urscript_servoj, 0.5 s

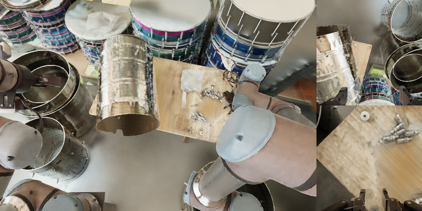R joints 64 -81 124 -132 -90 35, 465 -380 70, 0 0 -100, 86 50 0, 31. L joints 71 -127 113 -103 -81 -16, 373 360 433, 49 -1 -87, 1 100 -1, 87. Camera 4 -4 954, 48 -1 -88, -1 -100 1
servoj([1.1240, -1.4184, 2.1636, -2.3103, -1.5625, 0.6053]) # right
rq_move(166) # right
servoj([1.2395, -2.2165, 1.9674, -1.8022, -1.4222, -0.2762]) # left
rq_move(2) # left

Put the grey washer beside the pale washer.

servoj([1.0670, -1.3180, 2.0431, -2.2917, -1.5620, 0.7294]) # right
rq_move(168) # right
rq_move(0) # left
